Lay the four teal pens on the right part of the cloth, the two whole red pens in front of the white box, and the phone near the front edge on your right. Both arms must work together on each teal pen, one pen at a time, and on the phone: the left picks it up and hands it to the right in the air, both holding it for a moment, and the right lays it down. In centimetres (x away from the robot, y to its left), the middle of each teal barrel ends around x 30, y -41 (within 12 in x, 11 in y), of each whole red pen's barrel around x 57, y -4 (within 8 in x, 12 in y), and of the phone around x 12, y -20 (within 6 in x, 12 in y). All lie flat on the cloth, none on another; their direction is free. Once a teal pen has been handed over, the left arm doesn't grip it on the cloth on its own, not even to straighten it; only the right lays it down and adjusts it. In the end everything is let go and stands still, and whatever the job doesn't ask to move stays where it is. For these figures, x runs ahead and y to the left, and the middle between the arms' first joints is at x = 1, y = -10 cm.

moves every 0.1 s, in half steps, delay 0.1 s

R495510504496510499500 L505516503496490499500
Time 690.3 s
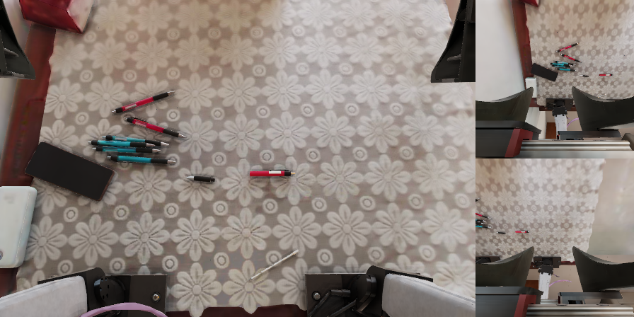C574 R566577300497587549600500505087 L430576300498587549600501502087

R488520507493520500500 L513532506491482499500
R477542516483544503500 L523566513481462497500
R469556525478564504500 L530588520475446498500
R463572533471584507500 L534614525468428493500
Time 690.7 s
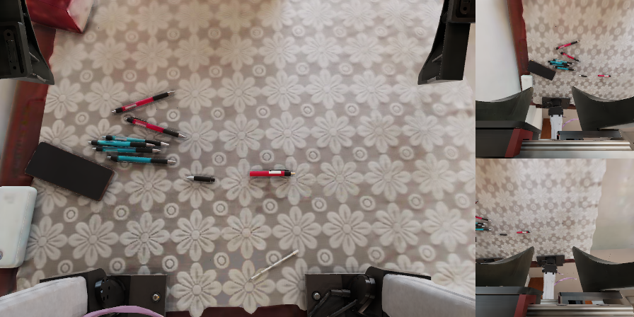C574 R563581301501590543600501495087 L434583301496591542600500510087

R461578534470598509500 L534624528465416491500
R458580534472606513500 L537628527467408488500
R456576538477610513500 L542628530468406486500
R452572540481610518500 L548628529472406481460
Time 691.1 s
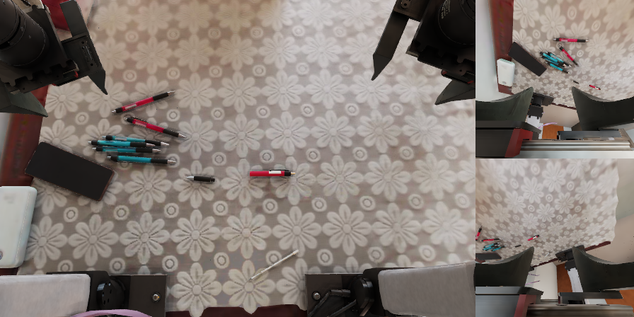C574 R557596306511597520589500454087 L440604304491598517590501544087

R448572542484610521500 L551628532474406478460
R442570543489608527473 L555626529477408473460
R436574542489608531473 L560624528478410468478
R438570538492600533484 L553606521484426470487
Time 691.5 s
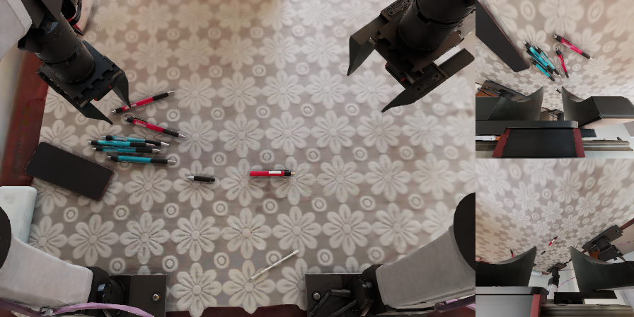C574 R551608312508600504554499416068 L447627308497600499562502578034

R442566536492592533500 L545588516488440475500
R453548527494574527500 L529568507492460483500
R462534521494558523500 L517560504495474489500
R477518513497536515500 L507540500494486494500
